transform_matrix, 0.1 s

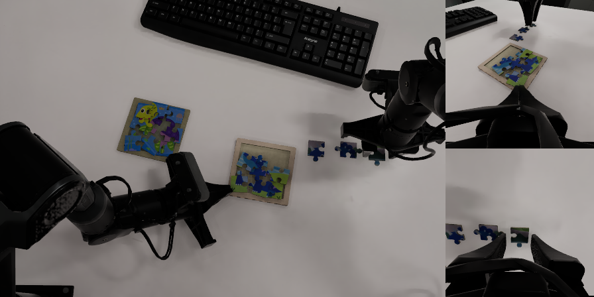R 300 -266 22, -7 2 -100, -3 -100 -2, 40. L 219 4 15, 35 -77 -53, -91 -42 0, 0. Camera 7 -9 852, 33 2 -94, 3 -100 -1
right matrix: 0.997 -0.034 -0.072 0.300 -0.032 -0.999 0.023 -0.266 -0.073 -0.020 -0.997 0.022; gripper: 0.040
left matrix: 0.224 -0.908 0.353 0.219 -0.479 -0.418 -0.772 0.004 0.849 0.003 -0.529 0.015; gripper: 0.000

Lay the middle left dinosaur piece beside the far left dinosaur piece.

right matrix: 0.997 0.006 -0.076 0.299 0.008 -1.000 0.018 -0.260 -0.075 -0.018 -0.997 0.035; gripper: 0.039
left matrix: 0.240 -0.908 0.345 0.218 -0.499 -0.420 -0.758 0.007 0.833 0.010 -0.554 0.011
